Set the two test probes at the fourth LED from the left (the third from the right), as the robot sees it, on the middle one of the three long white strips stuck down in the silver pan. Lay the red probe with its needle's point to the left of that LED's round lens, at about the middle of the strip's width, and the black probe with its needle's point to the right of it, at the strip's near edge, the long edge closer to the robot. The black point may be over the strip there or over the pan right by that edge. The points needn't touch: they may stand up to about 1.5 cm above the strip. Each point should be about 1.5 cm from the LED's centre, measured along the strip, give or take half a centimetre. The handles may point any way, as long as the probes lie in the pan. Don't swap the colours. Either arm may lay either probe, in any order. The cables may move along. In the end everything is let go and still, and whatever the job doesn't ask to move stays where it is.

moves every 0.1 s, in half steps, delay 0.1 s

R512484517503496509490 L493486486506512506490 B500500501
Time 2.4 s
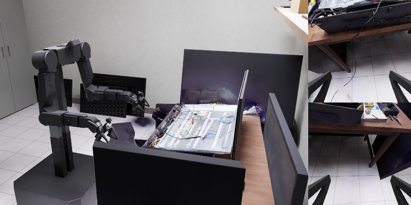C520 R439700635575554461463486408099e328676671 L488698763582552477464515408099e381676812

R529466538506492517490 L488474472516522514490
R549440546505488513482 L493450462516528509484
R565418549505486509489 L503432463515528505490
R560426553507488512483 L502436463515530507484
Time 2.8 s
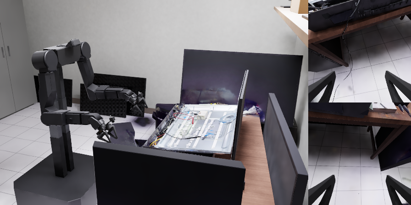C520 R442697640565569468469486406076e334675670 L483696757569565470447519417079e385674814

R555434557507488514490 L497442463515530507490
R555436559509486512483 L496446465518528508484
R554434555509486512489 L495446463518528508490
R553436553507488514482 L499444462515528507484
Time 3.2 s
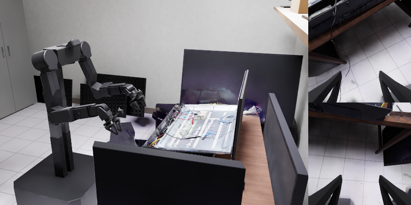C520 R449689649556580477478488403053e347673668 L480689749554577466429521433058e395670815

R554438555507488514489 L498446465516528509491
R553442558509486514487 L497450467516528509485
R548452555509488518494 L497452467516528509490
R546454551507488521500 L497458469517528511491
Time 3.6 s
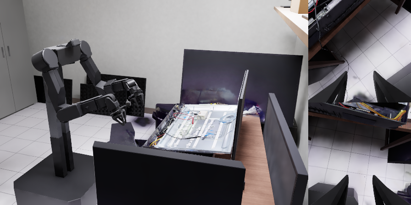C520 R456679658546588486485491401035e361667666 L476681741539585464414519452037e406665813

R549452553509488518500 L500464470519526512500
R536466536505492509500 L505480485513514508500e559456511
R514478493484492514500e542394370 L503482484508512505500e555452516
R514486510502496516500e545398405 L497490499515516507500
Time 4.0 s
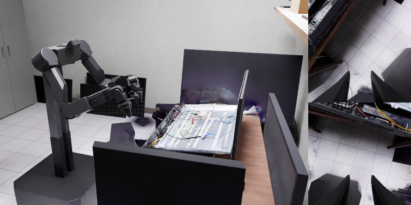C520 R463672668539592499491502400035e373655655 L474676736528590467407516467035e417659810

R521476512488488515500 L503482490513514506500
R524470513498494507500 L506482487508510504500e546454505
R511488507 L502488487506508506500e547450513
Re512466479 L507492502514508503500
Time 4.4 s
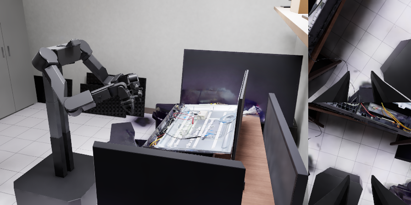C520 R467668671533594497497498400035e379642644 L472673732520593469404513477035e424652811

R501502496e508464474 L511488502510506503500
R503492486492500501500 L505488496508506504500
R506488494 L507490502508506504500e536450512
R504492499 L510490503510506503500
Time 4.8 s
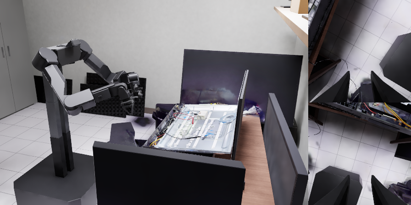C520 R466670671532595497496498400035e380638641 L471671730514595472402510484035e430645812

R504496499e509462478 L513492506507502502500
R504496499e509462478 L510496505
R500492487491498499500 L507500508e512478510
L507500508e512478510
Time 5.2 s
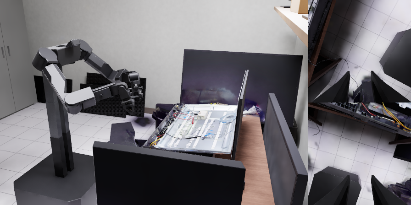C520 R467668670533594495496496400035e382635640 L471670729512596474401508486035e434641812

R495506504 L513496512
R495508504 L508496505
R496506501 L504498501
R496504501
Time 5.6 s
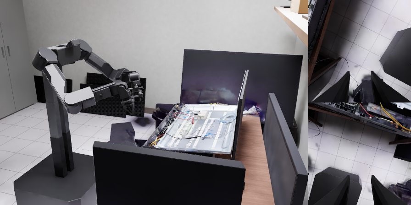C520 R467669670532595496496497400035e381634639 L472670730513596475402510486035e435639813

L503498503
L503498501
R501498504
R501498504
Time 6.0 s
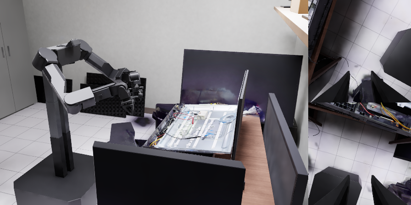C520 R467669670532595496496497400035e381634639 L473670731514596475402510485035e435639814

hold
R501496502
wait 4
B505501500
B510501500
B515501500
B519501500
B521502500
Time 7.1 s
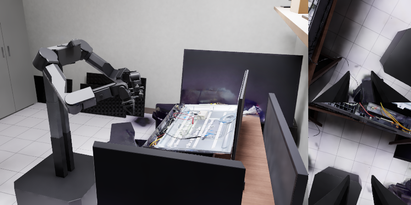C520 R469669669532595496496497400035e383634638 L474670730513596475402510485035e437639813

B521502500
B521502500
B521502500
B521502500
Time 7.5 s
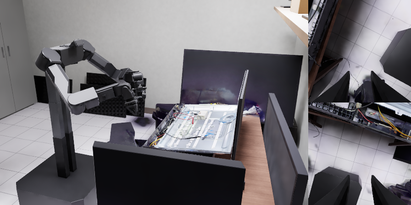C520 R473669668532595496496497400035e388634637 L479670728513596475402510485035e442639811

B521502500
B521502500
B521502500
B521503500
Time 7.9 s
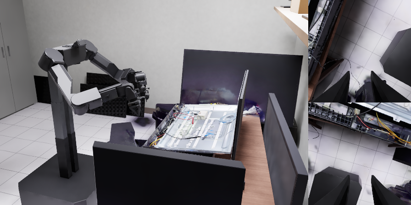C520 R478669666532595496496497400035e393634635 L484670727513596475402510485035e447639810

B521503500
B521503500
B521502500
B520502500
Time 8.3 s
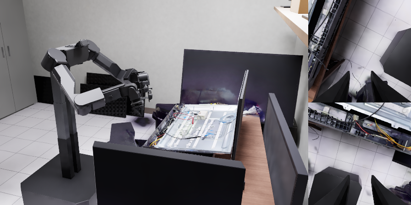C520 R483669665532595496496497400035e398634634 L489670725513596475402510485035e452639808

B520502500
B520502501
B521502500
B521502500
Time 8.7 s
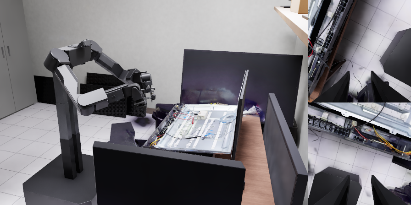C520 R488669663532595496496497400035e403634632 L494670724513596475402510485035e457639807

B521502500
B521502500
B521502500
B521503500
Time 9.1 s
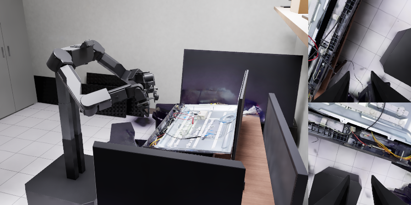C520 R493669662532595496496497400035e408634631 L499670722513596475402510485035e461639805

B521503500
B521503500
B521502500
B521502500
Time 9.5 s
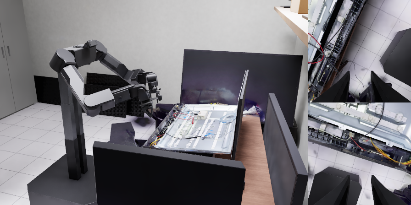C520 R498669661532595496496497400035e412634630 L504670721513596475402510485035e466639804

B521502500
B521502500
B520502500
B520502500
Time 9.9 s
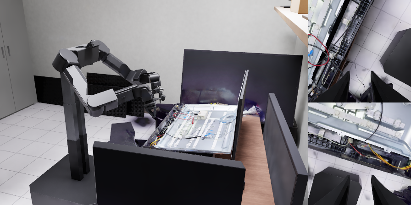C520 R503669659532595496496497400035e417634628 L509670719513596475402510485035e471639803

B520502500
B521502500
B521502500
B521503500
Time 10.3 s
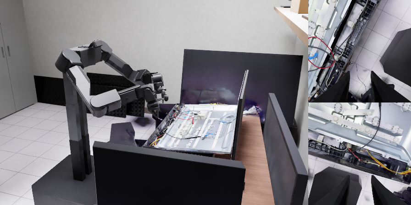C520 R507669658532595496496497400035e422634627 L513670718513596475402510485035e476639801

B521503500
B521503500
B521502500
B521502500
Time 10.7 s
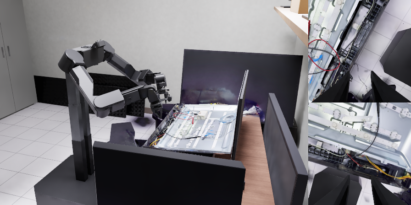C520 R512669656532595496496497400035e427634625 L518670717513596475402510485035e481639800

B521502500
B521502500
B521502500
B520502500
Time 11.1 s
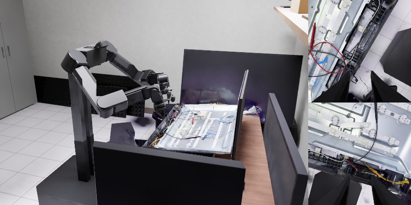C520 R517669655532595496496497400035e432634624 L523670715513596475402510485035e486639798

B520502500
B520502500
B521502500
B521503500
